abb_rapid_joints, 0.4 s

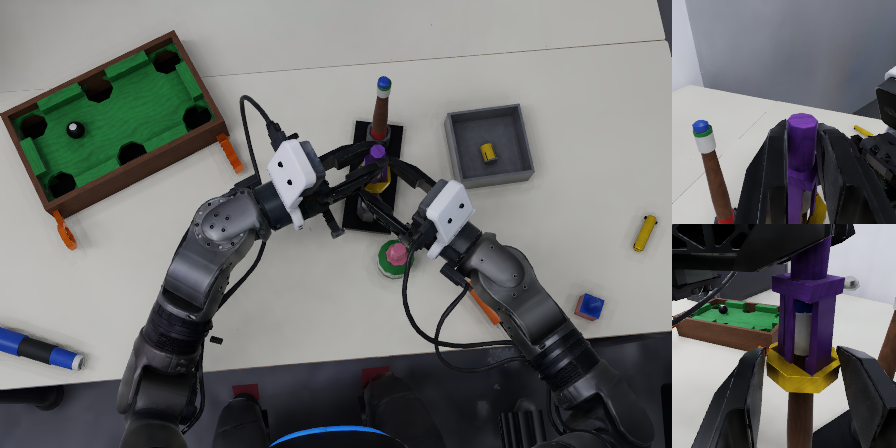R joints -19 -47 24 -10 48 -2 16, 341 -74 150, 71 71 1, 71 -71 0, 37. L joints -46 18 -17 -2 -32 30 -34, 344 -71 211, 36 -93 1, -93 -36 3, 15. Camera 75 -3 946, 26 -3 -96, -10 -100 0
T_ROB_R: MoveAbsJ [-19.3,-47.2,24.1,-9.9,47.7,-1.8,16.3], vmax, fine, tool0;
T_ROB_R: g_MoveTo 37.2;
T_ROB_L: MoveAbsJ [-46.2,17.8,-16.6,-2.4,-32.3,30.0,-33.8], vmax, fine, tool0;
T_ROB_L: g_MoveTo 15.4;

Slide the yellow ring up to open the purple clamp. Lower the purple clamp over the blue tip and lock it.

T_ROB_R: MoveAbsJ [-19.8,-47.4,24.1,-9.9,47.7,-1.0,16.1], vmax, fine, tool0;
T_ROB_R: g_MoveTo 0.0;
T_ROB_L: MoveAbsJ [-46.1,17.8,-16.7,-2.1,-31.9,29.0,-34.0], vmax, fine, tool0;
T_ROB_L: g_MoveTo 0.0;
